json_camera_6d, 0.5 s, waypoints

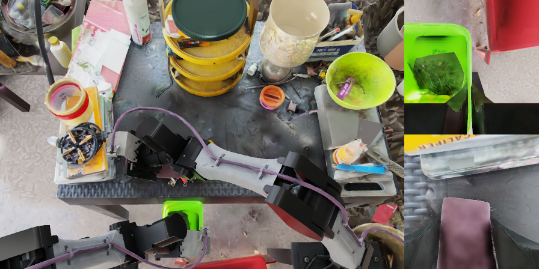R -179 75 805, -80 15 59, 5 -95 31, 62. L -66 304 816, 55 33 77, 0 92 -40, 1. Camera 815, 1 -35 -94
{"right": {"position": [-0.179, 0.075, 0.805], "rotation": [-0.604, -0.271, -0.750, 0.045, -0.951, 0.307], "gripper": 0.062}, "left": {"position": [-0.066, 0.304, 0.816], "rotation": [0.837, -0.222, -0.501, 0.004, 0.917, -0.399], "gripper": 0.001}}

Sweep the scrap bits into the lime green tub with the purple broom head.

{"right": {"position": [-0.175, 0.084, 0.807], "rotation": [-0.621, -0.274, -0.735, 0.043, -0.948, 0.317], "gripper": 0.023}, "left": {"position": [-0.066, 0.304, 0.816], "rotation": [0.836, -0.222, -0.501, 0.003, 0.916, -0.400], "gripper": 0.000}}
